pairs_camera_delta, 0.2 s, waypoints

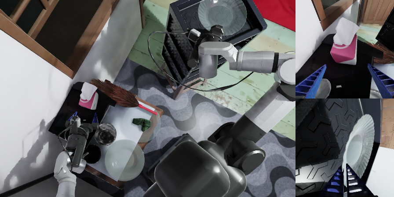R 310 -308 993, 26 -61 75, 22 -72 -66, 8. L -336 82 1174, 6 -78 63, 100 7 -2, 103. Camera 1362, 0 -15 -99

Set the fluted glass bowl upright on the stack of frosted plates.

R: position x=+0 y=+2 z=-13 rotation rx=+0.0 ry=+0.3 rz=-0.2 grip=-8 | L: position x=+0 y=+1 z=+0 rotation rx=+0.0 ry=+0.2 rz=+0.0 grip=+1
